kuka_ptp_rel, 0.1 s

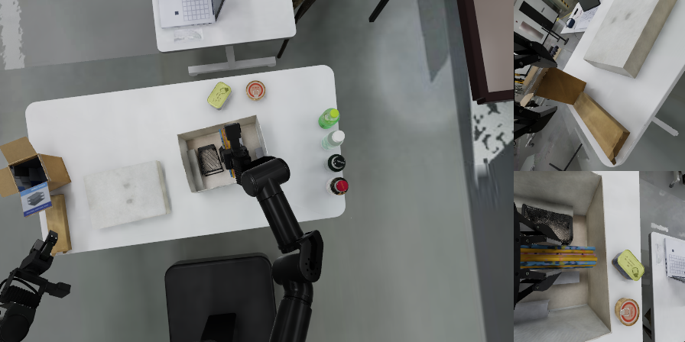R joints -57 -23 48 -54 -78 61 -21, 630 -170 135, 43 21 -88, 14 -98 -16, 38. L joints -10 104 -58 -122 -53 18 -15, 394 458 184, 70 3 -71, -40 85 -35, 60. Camera 470 -233 1366, 6 -2 -100, -11 -99 1

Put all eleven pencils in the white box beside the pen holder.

R: PTP_REL {A1 0.51, A2 0.64, A3 0.73, A4 1.52, A5 1.21, A6 -2.07, A7 2.15}
R: GRIP(36.5)
L: GRIP(59.6)
